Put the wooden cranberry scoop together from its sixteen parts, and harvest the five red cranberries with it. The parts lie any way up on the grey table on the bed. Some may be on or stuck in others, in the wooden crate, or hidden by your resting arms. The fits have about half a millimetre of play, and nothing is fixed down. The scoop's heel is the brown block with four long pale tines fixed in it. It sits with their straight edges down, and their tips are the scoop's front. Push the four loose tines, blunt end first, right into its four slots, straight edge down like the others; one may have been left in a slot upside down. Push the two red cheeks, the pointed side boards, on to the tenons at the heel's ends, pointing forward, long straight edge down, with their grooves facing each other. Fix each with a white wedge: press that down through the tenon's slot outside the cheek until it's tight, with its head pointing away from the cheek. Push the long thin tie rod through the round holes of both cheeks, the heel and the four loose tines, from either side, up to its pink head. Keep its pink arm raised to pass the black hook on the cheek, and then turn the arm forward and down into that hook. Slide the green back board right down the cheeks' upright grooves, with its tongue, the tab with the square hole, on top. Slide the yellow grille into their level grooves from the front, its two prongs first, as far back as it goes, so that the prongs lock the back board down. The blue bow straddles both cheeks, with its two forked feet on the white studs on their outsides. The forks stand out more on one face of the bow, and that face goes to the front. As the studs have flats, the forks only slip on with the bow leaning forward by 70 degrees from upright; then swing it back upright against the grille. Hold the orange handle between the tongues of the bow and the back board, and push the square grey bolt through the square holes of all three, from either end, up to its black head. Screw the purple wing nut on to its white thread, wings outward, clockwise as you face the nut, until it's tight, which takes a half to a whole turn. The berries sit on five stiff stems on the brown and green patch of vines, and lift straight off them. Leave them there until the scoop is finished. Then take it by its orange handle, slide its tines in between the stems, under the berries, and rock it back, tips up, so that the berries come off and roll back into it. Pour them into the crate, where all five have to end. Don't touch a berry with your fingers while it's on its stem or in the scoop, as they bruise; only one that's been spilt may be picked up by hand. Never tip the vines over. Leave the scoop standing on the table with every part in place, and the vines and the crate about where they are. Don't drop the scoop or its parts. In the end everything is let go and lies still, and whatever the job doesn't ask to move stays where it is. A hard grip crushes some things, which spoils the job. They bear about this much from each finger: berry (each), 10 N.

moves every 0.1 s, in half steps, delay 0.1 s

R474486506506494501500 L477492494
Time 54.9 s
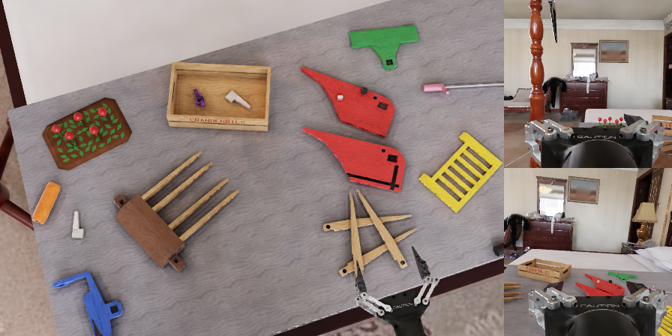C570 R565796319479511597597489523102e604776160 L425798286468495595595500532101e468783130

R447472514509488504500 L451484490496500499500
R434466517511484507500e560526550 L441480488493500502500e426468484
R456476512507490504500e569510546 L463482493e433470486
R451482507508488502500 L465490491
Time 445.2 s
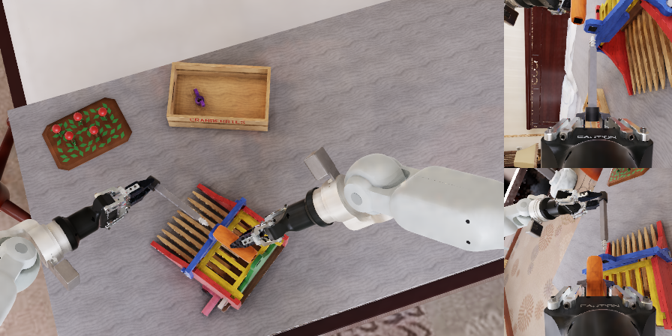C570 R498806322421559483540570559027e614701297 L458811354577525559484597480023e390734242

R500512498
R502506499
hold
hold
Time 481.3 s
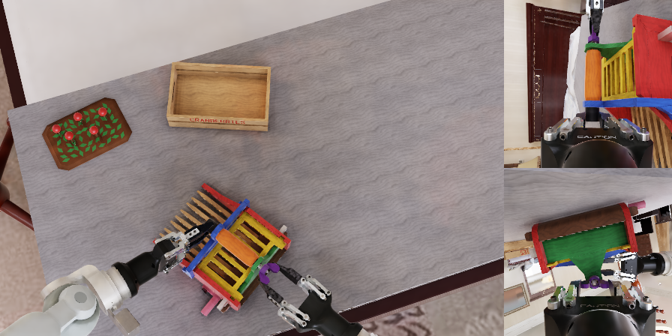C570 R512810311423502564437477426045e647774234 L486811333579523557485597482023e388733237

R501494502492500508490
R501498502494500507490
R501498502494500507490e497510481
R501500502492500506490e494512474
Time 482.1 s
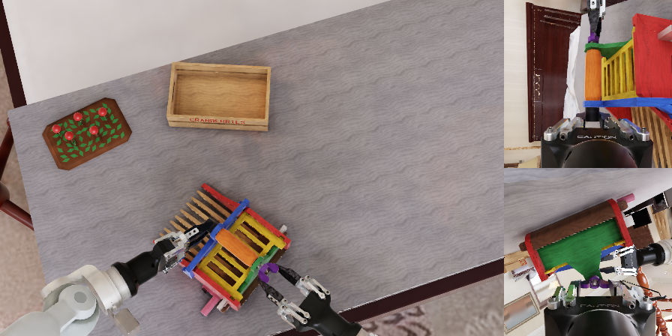C570 R512810311423501564440462429045e646776229 L486811333579523557485597482023e388733237

R501498502e497504487
Re497506487
hold
hold
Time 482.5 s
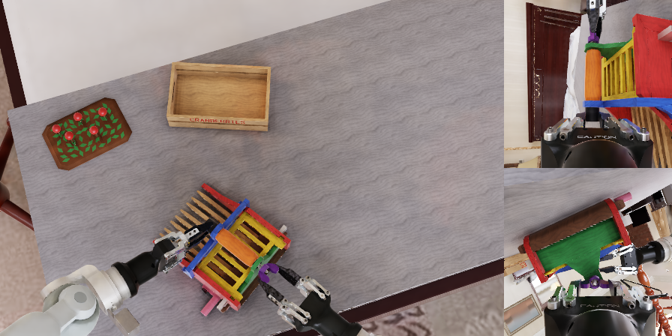C570 R512810311423501564441461429045e646777228 L486811333579523557485597482023e388733237

hold
R500496502487500509490
R499496504476500521490
R499496504453500540490
R499496504432500558490e489516469
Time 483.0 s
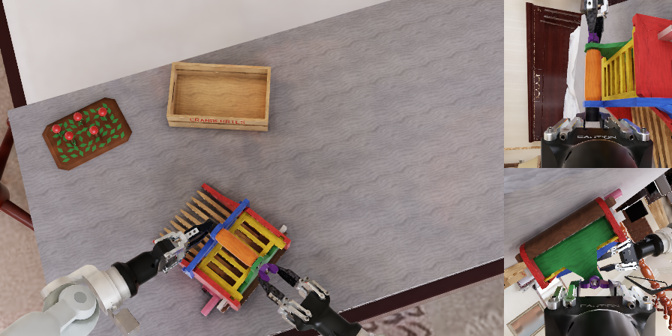C570 R512810311423502563450438440045e645778226 L486811333579523557485597482023e388733237

R499496504428500561490e487520460
R501496502428502561490
R501496502428502561490 L503500497
R501496502427500562490 L503500497
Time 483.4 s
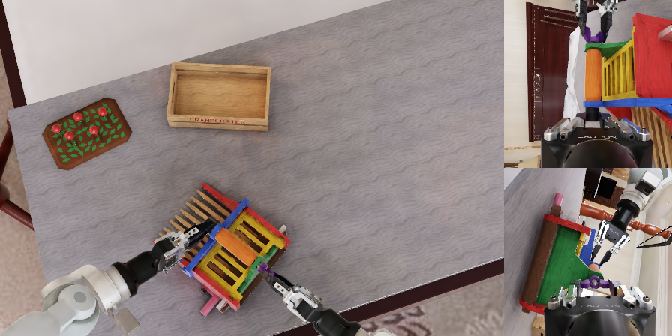C570 R511810312422501563489401488045e643780221 L486811333579523557485597482023e388733237

R501498502427500562490
R501498502428502561490
R501498502428502561490
R501498504428500561490
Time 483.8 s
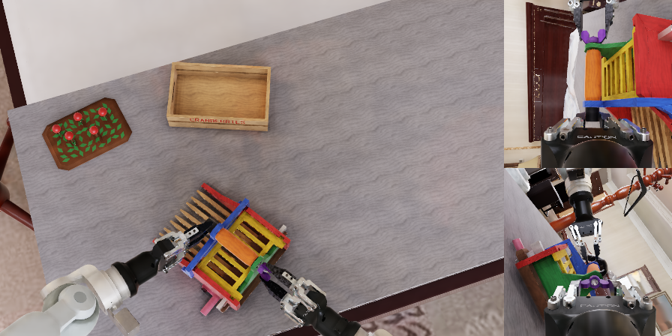C570 R512810313422500563535416543045e641782216 L486811333579523557485597482023e388733237

R501500502428500561490
R501500502428502561490e487512476
R501500502428502561490e487512476
R501500502428500561490
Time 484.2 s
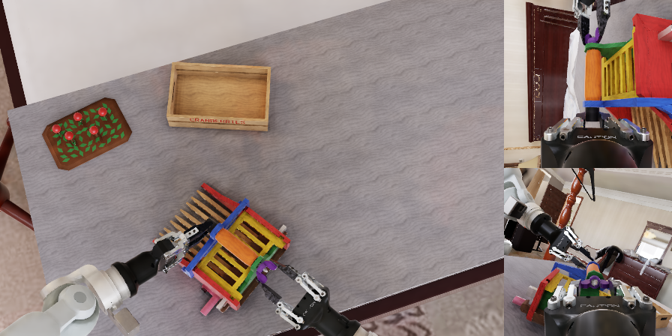C570 R511810313423499563562475575045e639784213 L486811333579523557485597482023e388733237

R500502502428500561490
R500502502428500561490
R500502500428500561490
R500502500426500560490
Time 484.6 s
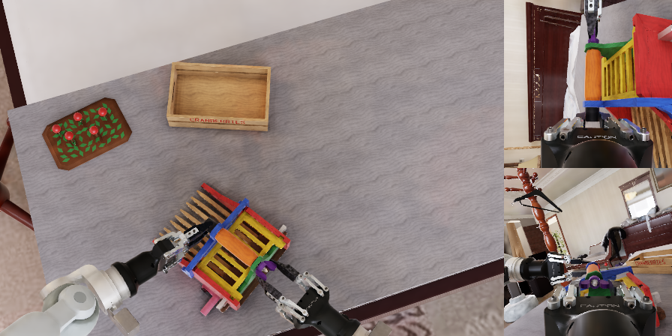C570 R511811313423498564556546568045e638786211 L486811333579523557485597482023e388733237

R500502500426498560490e480514471
R500502500428498561490e476518465
R500502500428502561490
R500504500428502561490
